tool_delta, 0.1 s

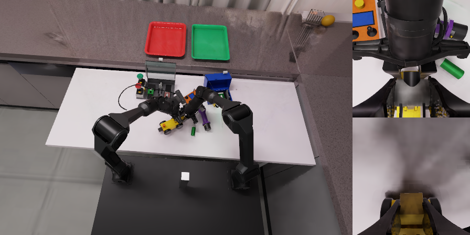R 62 962 485, -42 88 -22, 47 0 -88, 22. L 41 863 474, 50 82 26, 46 0 -89, 32. Camera 995, 2 89 46, 100 -2 0

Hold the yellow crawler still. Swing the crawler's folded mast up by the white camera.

R500500500500500500478 L500500500500500500498
